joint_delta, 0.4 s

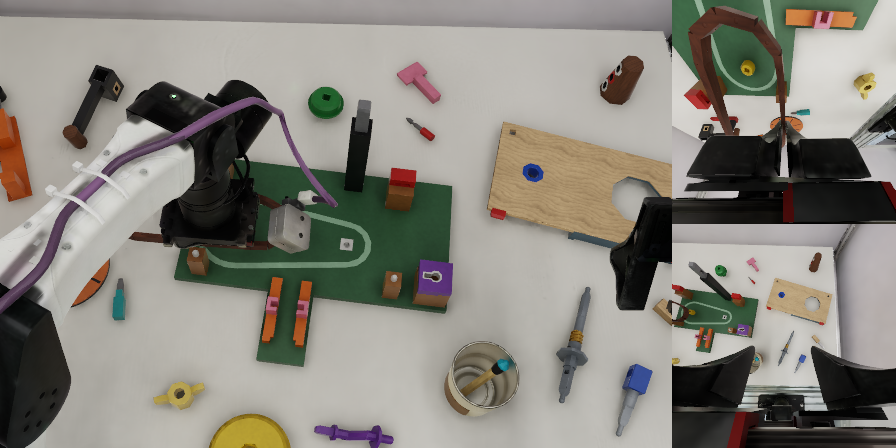R joints 0 51 75 -58 0 0, 239 -307 306, 83 0 -56, 0 -100 0, 91. L joints -28 113 99 -75 -1 66, 338 163 111, 2 0 -100, -100 7 -2, 6. Camera -12 22 863, 44 -4 -90, -1 -100 4

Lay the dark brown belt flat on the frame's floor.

L441610634467496401494
